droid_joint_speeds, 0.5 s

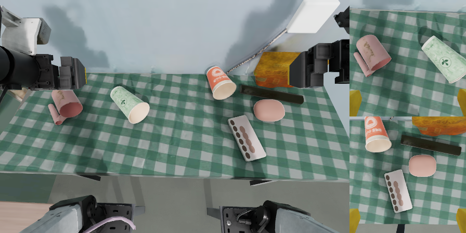R joints -12 76 97 -85 -5 -12, 268 -273 300, 46 0 -89, 1 -100 0, 94. L joints 12 70 79 -66 3 7, 290 284 259, 54 8 -84, 8 -100 -4, 94. Camera 46 5 549, 46 2 -89, 3 -100 0

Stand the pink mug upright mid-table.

[0.00, 0.00, 0.00, 0.00, 0.00, 0.00, 0.00, -0.04, -0.22, -0.77, 0.80, -0.34, -0.24, 0.00]
